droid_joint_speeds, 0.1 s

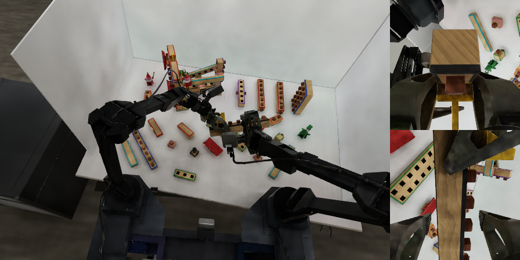R joints 49 -30 56 -56 37 -18, 274 -134 247, 75 12 -65, 62 22 75, 66. L joints -28 11 24 -71 69 69, 254 -63 243, -31 -83 -47, 73 11 -68, 31. Camera -197 31 996, 50 3 -87, 7 -100 1

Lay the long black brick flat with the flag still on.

[0.10, -0.16, 0.00, 0.16, 0.18, -0.13, 0.01, 0.00, 0.00, 0.00, 0.00, 0.00, 0.00, 1.00]
